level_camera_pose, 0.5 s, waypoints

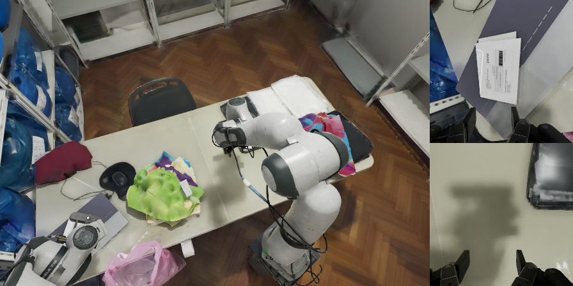R 108 1093 565, 6 99 -16, 94 0 35, 65. L -570 1052 129, -53 85 6, 84 53 -10, 50. Camera 1217, 0 87 50, 100 0 0
R527773391506599484594500535065 L358763282447585506584553490050

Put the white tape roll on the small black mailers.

R502771342503600494595499531076
